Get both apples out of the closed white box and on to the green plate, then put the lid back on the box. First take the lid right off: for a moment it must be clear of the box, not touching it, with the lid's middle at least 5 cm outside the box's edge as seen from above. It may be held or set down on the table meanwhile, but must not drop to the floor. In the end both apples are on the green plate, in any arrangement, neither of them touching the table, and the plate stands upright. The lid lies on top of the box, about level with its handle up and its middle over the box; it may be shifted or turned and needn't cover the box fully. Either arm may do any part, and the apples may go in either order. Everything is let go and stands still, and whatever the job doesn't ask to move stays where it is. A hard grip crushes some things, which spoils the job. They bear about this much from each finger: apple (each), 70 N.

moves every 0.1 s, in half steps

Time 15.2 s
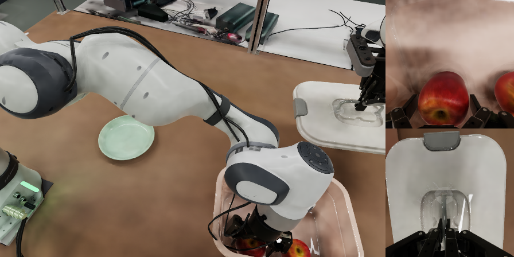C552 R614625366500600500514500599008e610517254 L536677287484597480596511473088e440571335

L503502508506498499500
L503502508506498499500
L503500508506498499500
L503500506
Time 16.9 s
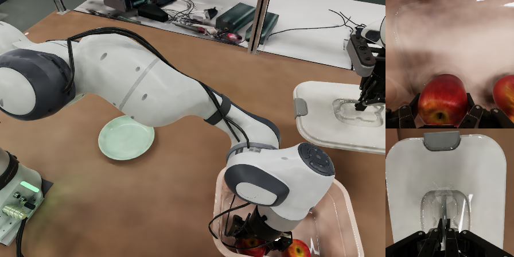C552 R614625366500600500514500599008e610517254 L537677288485597482596510474075e440570334

L502484502500500500460
L505466507500500500460
L511434511
L514404518
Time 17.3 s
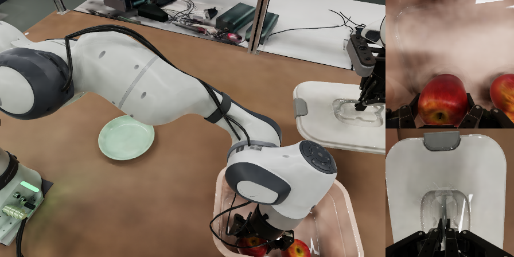C552 R614625366500600500514500599008e610517254 L538674289486597483596510474075e439569334

L517368524
L517342524
L517324522
L518316518494500503490
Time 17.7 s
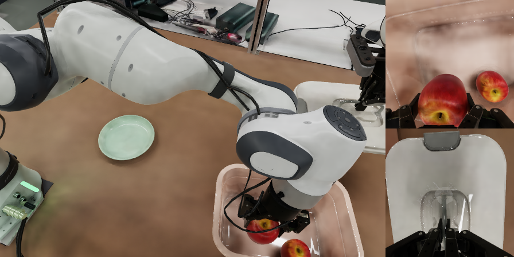C552 R614625366500600500514500599008e610517254 L541653294487598486597510476075e437563333

L503320529492502503490
L487330539490504503490
L446376560489504505490
L442424549489504505490
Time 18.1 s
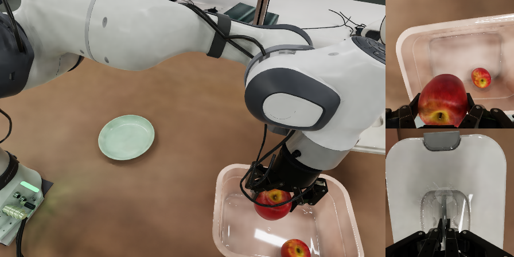C552 R614625366500600500514500599008e610517254 L541630301488598486597509477075e433556334

L407458567489504507490
L376484577491506507490
L352494589492506503490
L337498601492504501490
